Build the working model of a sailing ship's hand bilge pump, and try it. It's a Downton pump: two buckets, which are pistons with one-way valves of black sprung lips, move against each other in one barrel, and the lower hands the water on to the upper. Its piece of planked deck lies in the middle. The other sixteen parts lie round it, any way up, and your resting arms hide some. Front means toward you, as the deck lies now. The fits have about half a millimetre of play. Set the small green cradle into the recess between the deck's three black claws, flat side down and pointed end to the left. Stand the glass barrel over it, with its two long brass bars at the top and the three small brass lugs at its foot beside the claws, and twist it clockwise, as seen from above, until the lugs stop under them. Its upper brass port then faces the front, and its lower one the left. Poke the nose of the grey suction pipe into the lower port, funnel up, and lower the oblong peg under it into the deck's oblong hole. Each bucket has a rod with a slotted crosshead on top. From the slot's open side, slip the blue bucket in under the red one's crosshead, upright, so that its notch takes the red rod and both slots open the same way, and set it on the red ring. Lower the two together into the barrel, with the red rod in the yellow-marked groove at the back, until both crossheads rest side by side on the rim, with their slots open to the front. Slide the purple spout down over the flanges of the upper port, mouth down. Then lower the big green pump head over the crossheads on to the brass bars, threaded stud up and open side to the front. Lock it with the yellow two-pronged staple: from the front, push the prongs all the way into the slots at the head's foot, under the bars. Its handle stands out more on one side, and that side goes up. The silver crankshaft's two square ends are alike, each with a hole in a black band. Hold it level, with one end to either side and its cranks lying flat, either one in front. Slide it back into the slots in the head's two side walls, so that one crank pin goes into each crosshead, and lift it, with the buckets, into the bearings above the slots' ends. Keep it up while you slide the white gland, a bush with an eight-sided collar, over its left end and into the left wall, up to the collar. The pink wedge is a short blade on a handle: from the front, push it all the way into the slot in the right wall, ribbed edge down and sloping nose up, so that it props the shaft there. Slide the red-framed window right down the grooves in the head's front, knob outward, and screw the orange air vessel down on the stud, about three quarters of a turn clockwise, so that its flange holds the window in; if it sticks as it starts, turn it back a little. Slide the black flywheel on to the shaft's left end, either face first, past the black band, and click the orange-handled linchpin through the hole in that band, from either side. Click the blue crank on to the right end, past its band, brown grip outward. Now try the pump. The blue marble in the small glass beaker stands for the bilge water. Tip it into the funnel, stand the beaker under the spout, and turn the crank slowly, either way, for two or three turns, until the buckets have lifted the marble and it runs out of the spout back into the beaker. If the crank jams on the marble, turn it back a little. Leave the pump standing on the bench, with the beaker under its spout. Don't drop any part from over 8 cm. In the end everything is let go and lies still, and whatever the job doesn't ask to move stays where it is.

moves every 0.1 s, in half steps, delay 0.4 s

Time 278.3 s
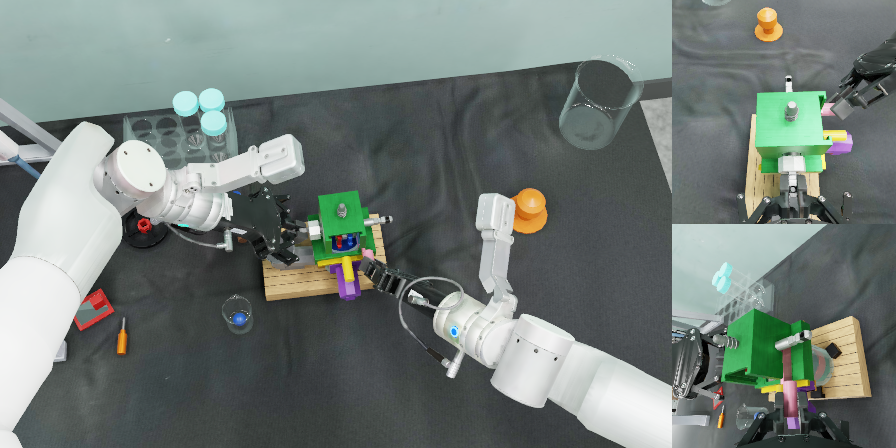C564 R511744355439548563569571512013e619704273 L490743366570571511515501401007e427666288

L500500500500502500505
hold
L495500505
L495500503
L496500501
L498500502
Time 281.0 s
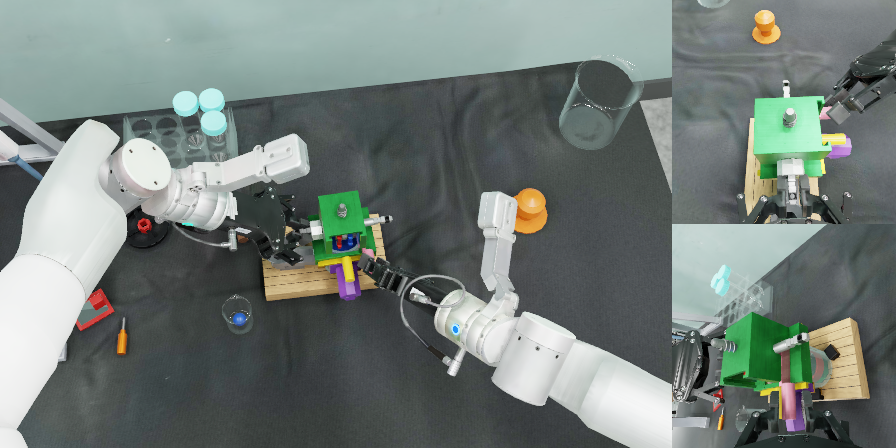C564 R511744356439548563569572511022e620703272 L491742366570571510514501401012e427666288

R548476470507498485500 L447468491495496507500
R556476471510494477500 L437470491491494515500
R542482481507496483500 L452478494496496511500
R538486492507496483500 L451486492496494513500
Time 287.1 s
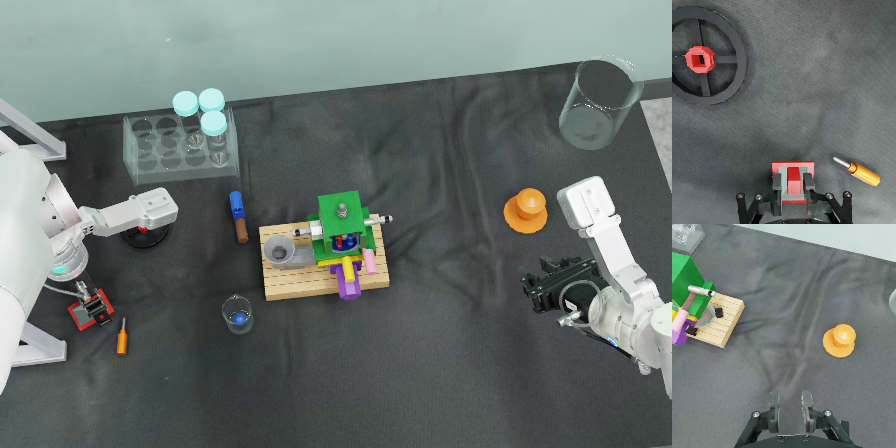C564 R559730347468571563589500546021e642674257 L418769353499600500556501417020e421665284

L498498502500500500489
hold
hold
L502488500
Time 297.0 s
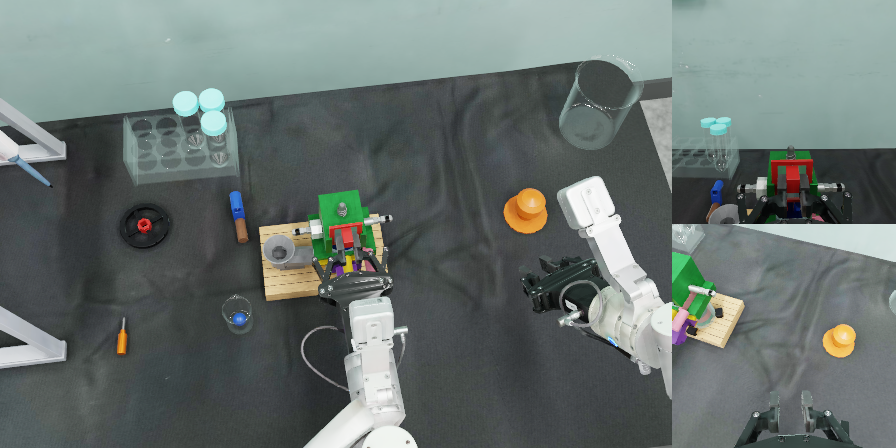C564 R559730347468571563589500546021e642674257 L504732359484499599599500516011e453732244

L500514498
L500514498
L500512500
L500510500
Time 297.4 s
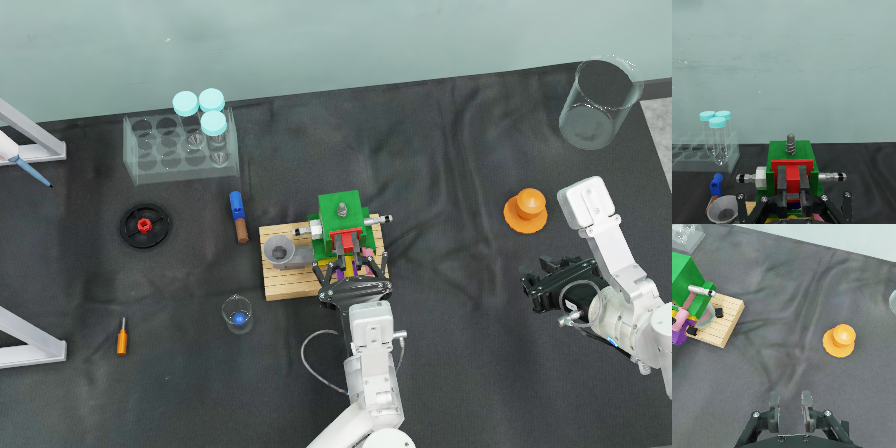C564 R559730347468571563589500546021e642674257 L503736359484499599599500516011e453732244

L500504500
L500504500
L500504498
L500504498
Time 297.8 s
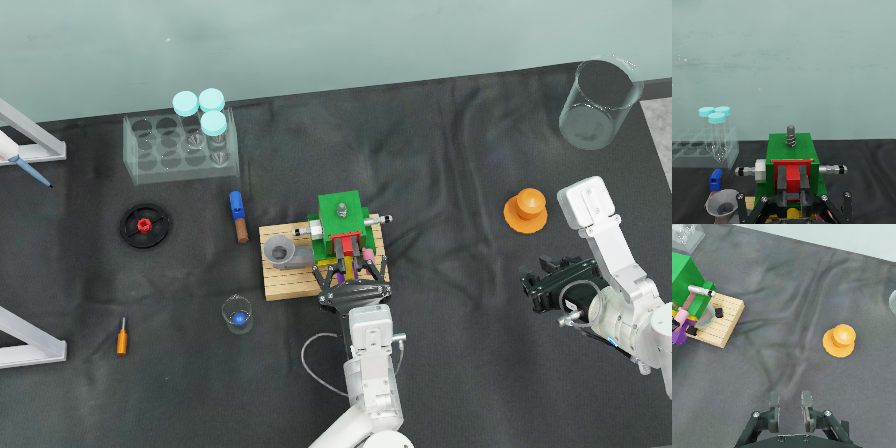C564 R559730347468571563589500546021e642674257 L503737359484499599599500516011e453733244

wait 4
R500500500500500500532 L500502500498500500514
R500500500500500500532 L500502500498500500508
R500500500500500500523 L500502500500500500506
R500500500500500500506 L500494502
L500496502
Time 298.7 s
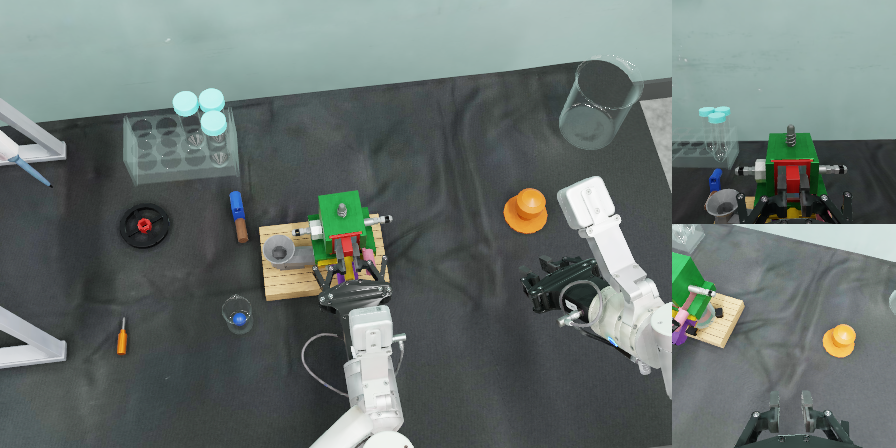C564 R559730347468571563589500546031e642674257 L504738359484499599599500516012e453733244

L500496502
L500496502
R509512518500494500500 L503496480
R520522536500490500500 L507496461
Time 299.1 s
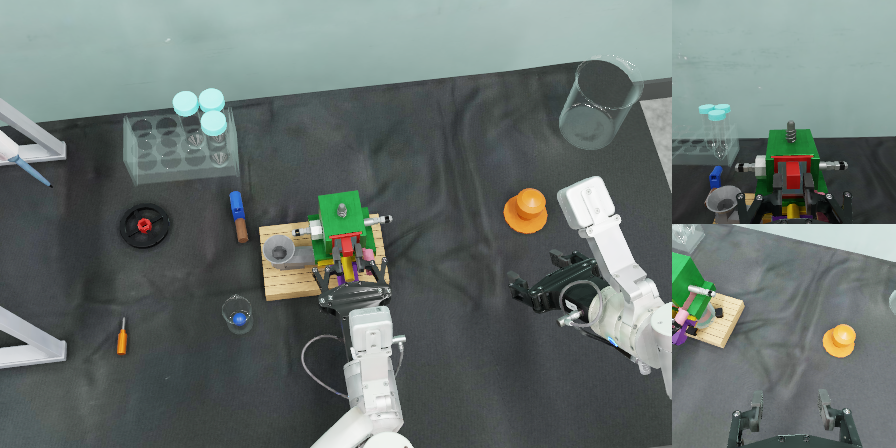C564 R559730347468571563589500546053e642674257 L504738359484500599599500516019e453733243

R536532549498486498500 L510504451496500499500
R540532553498482498500 L508506453
R540528549498484498500 L507502461496502501500
R540526549498482500500 L495502461487506502500
R540526551498478500500 L483498459482508501500e468500452
R545528556500478500500 L479496456480510501500e464498447
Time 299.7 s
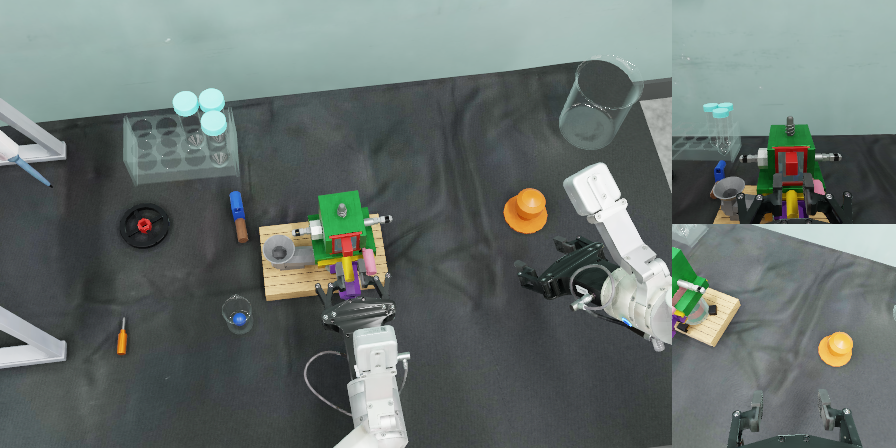C564 R564735356461571559583499556053e642675258 L505738351484500599599500516019e451733239

R539530557500478500500 L465498468476510500500
R535534559500476500500 L457494478476510500500
R527530555500478500500 L454486486480508501500
R511538555502480500500 L451488492478510500500
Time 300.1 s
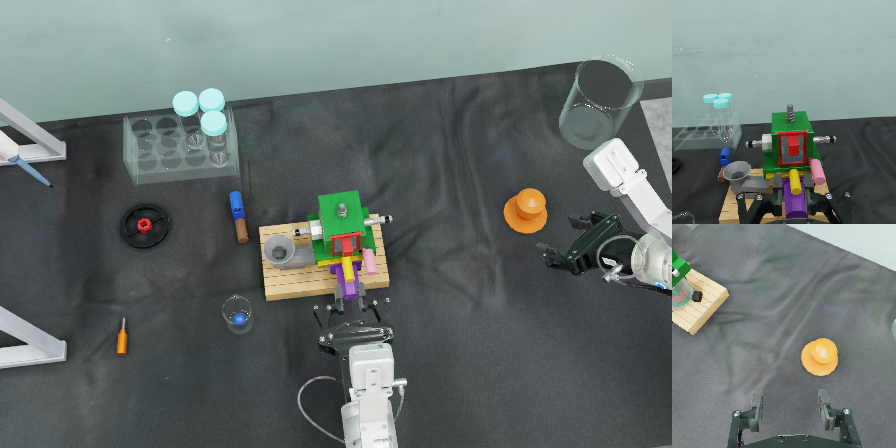C564 R572740365452572551573499569053e639676263 L503738343490511599599503510019e446733232

R495546554502480502500 L442486496473512502500
R489544541500484502500 L445484499481508503500
R481534529500492500500 L441480502482510501500
R472532522500496500500 L435488501473516502500
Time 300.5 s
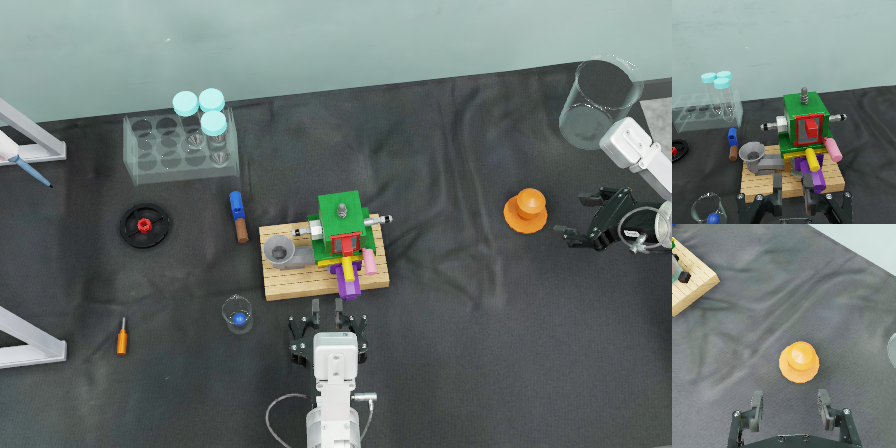C564 R578747376445571543560499580053e633680272 L496738340498529596600504501019e436730228

R474524512 L440480508485508504500
R487512504 L440478508485508504500
R496504499 L439488504476514500500e440454518
R498504498 L433476511483508503500e442452521
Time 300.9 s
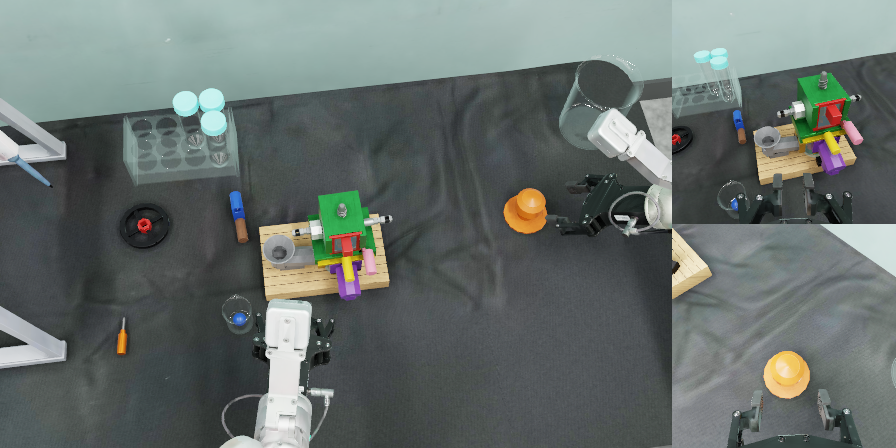C564 R576755382441571539554499584053e626684281 L485737339507547588599504489019e427725227

R496504497 L437478510487506504500
R496502497 L444488505486508502500
R496502497 L442488506489506504500e445440511
L455490504489504502500e445436511
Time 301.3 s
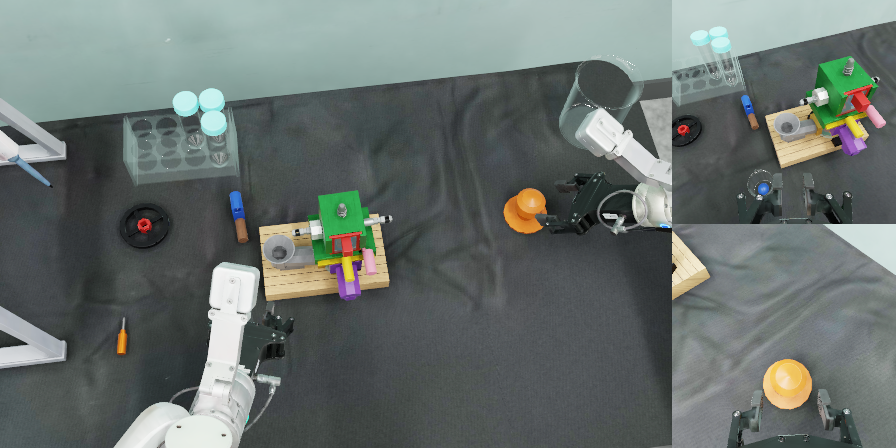C564 R574756383441571539554499584053e624685283 L474734339513559580598503481019e417718229

L467492504493504503500
L475494504495502503500
L478496498496502501500
L480494501496502499500e469454501
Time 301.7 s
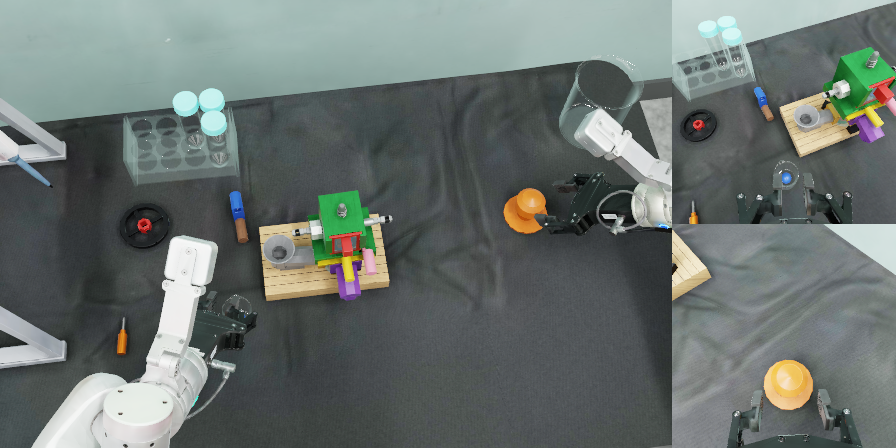C564 R574756383441571538553499585053e624685283 L465732339518566573597501476019e408709231

L478498498e467448501
L478498500497502504500
L484500497496502501500
L484500499496502501500
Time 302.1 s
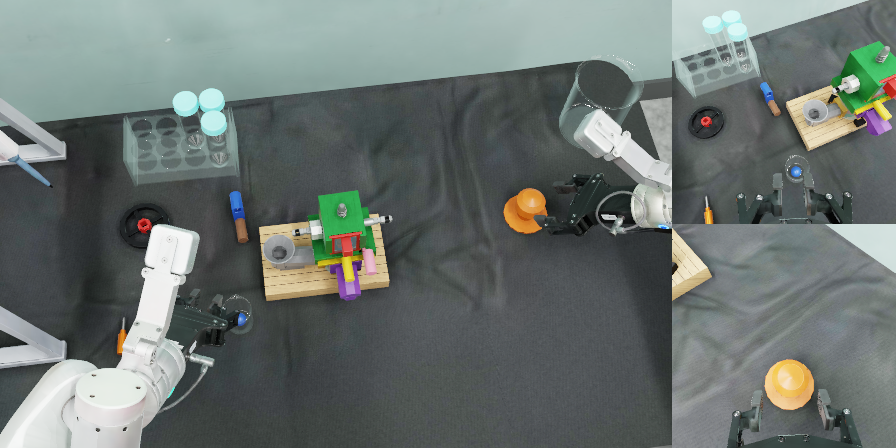C564 R574756383441571538553499585053e624685283 L462731339520569570596499473019e403702232

L490498500e487476502
L493498503e491480503
hold
hold
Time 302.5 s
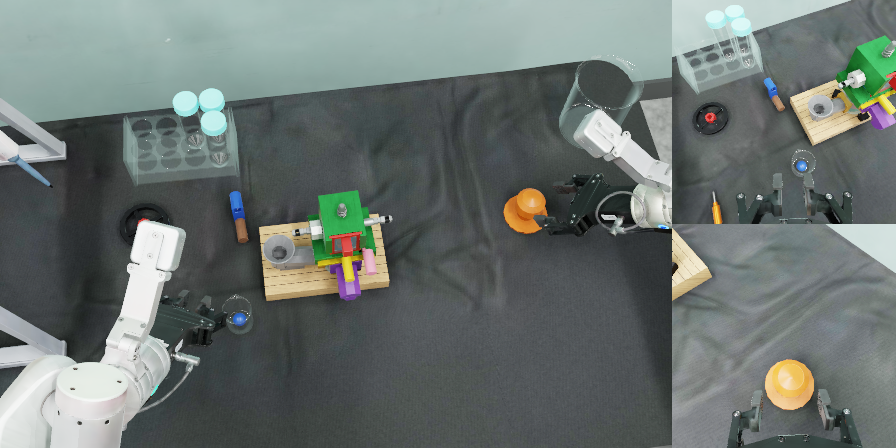C564 R574756383441571538553499585053e624685283 L459731339520570568596500472019e400696232

hold
R492510509500496500500
R485520514500494500500
R486512512
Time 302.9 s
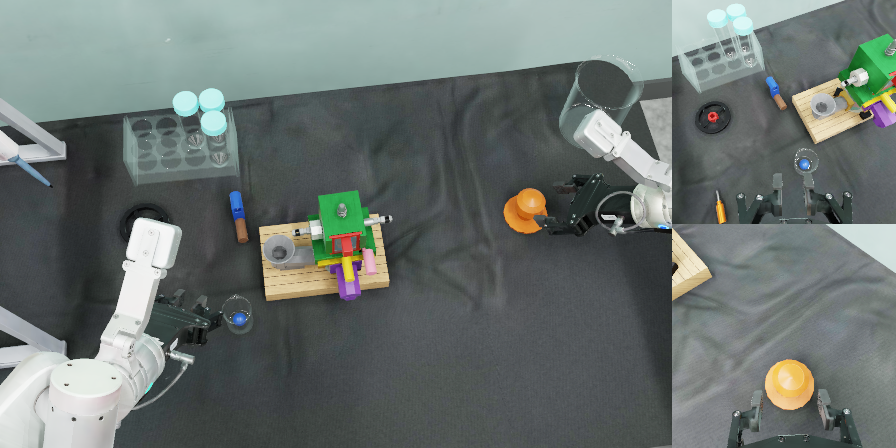C564 R574756383441571538553499585053e623685283 L458731339520571568596500472019e399693232

R488508510
R490506510
R490508510
R495504507
R495504505
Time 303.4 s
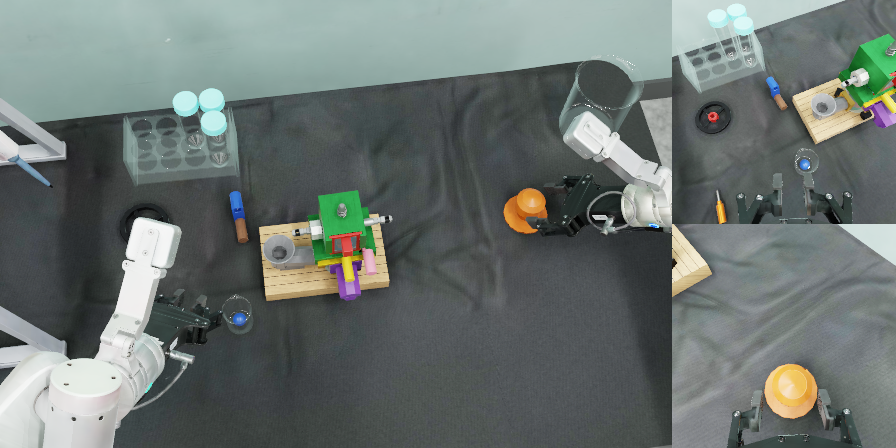C564 R572760384440571536551499586053e620687286 L458731339520571568596500472019e399693232

R493506507
R491510507
R493510507
R497506504
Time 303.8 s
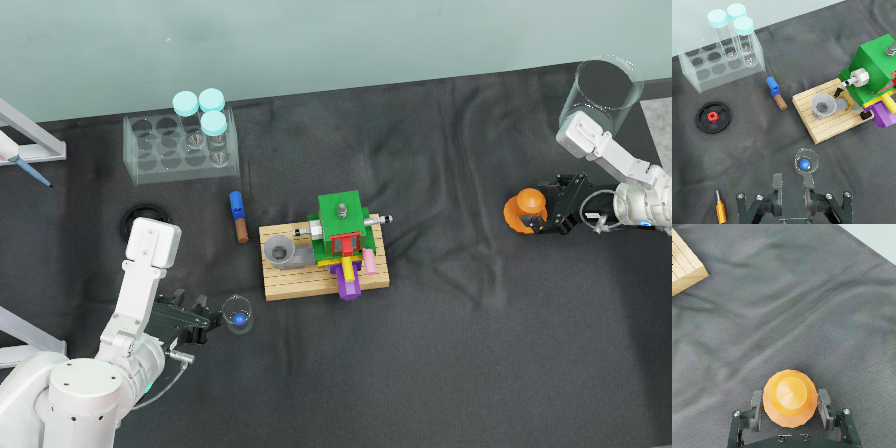C564 R570761385440571536551499586053e617687287 L458731339520571568596500472019e399693232

hold
hold
hold
R500500500500498500460
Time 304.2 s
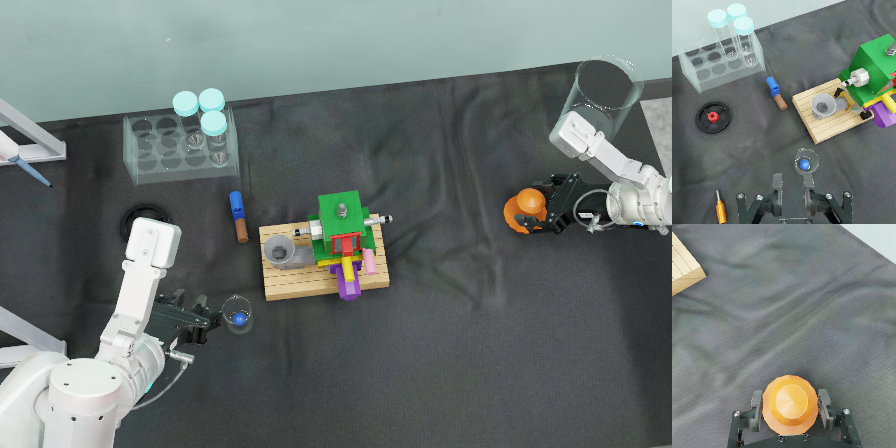C564 R568763387440571536551499586053e616688288 L458731339520571568596500472019e399693232

R500500500500498500460
R500498502500500500460
R500498502500500500461
R500498502500500500461
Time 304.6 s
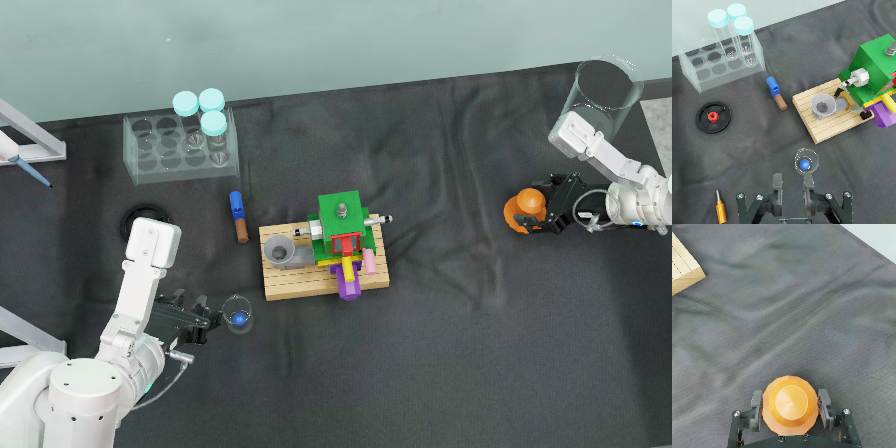C564 R568763386440571536551499586042e616688288 L458731339520571568596500472019e399693232

R500498502500500500461
hold
hold
R500486500
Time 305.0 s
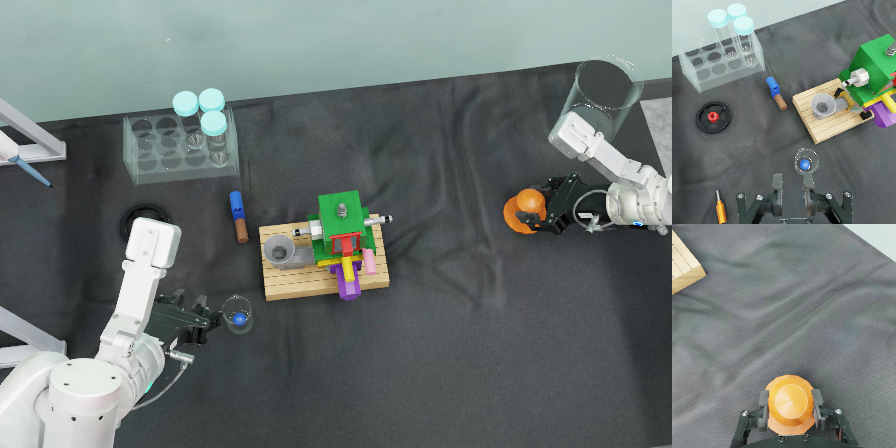C564 R568763387440571536551499586040e616688288 L458731339520571568596500472019e399693232

R500474500
R502466502
R504466503
R502478500
R502490500
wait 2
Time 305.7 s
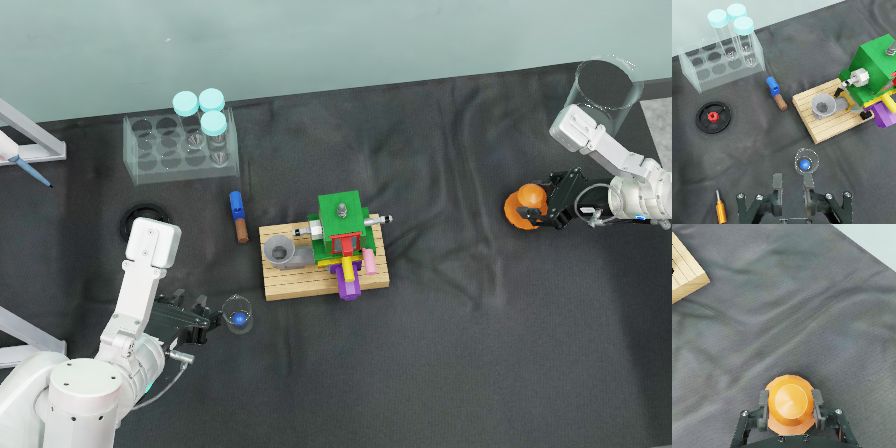C564 R568758386440572536551500586040e617686288 L458731339520571568596500472019e399693232

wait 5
R496478499500496500490
R492454499500494500490
R472428495500488498490
R457420489501482496490
R436414483502478498490
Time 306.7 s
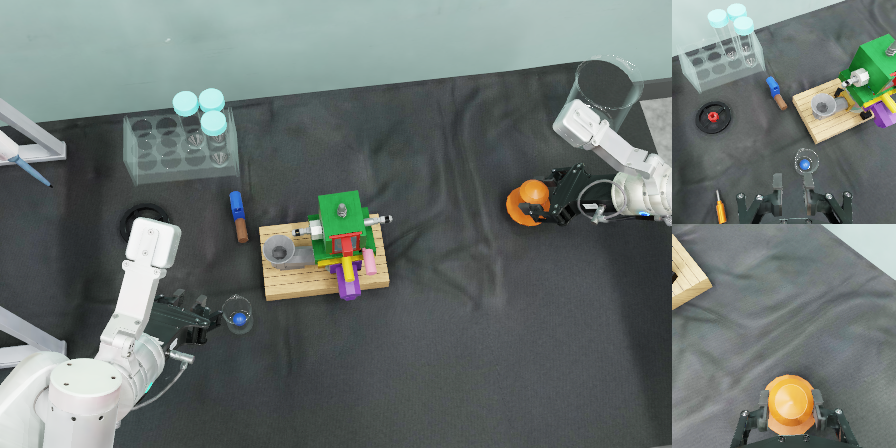C564 R568756386439571535550500587040e618684288 L458731339520571568596500472019e399693232

R428418482502478498490
R421424478500478498490
R415426477500478498490
R409430476502476498490
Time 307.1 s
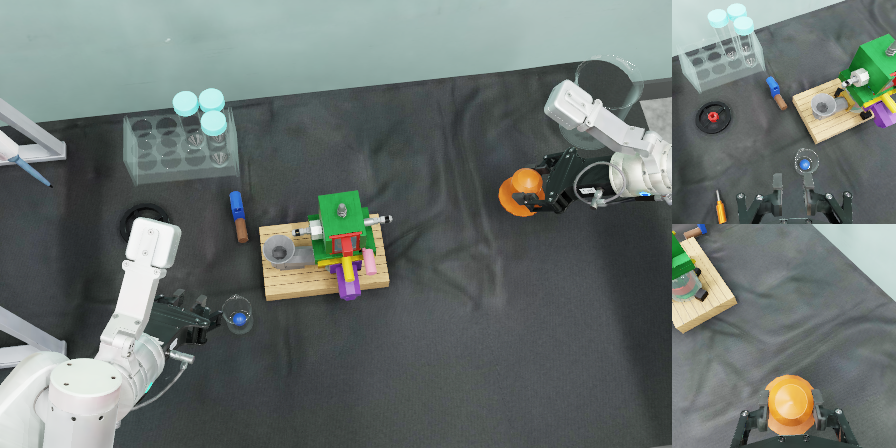C564 R560742384437572528541500591040e619679289 L458731339520571568596500472019e399693232

R409434476502476498490
R407438474500478498490
R405440474502478500490
R413450475502478500490
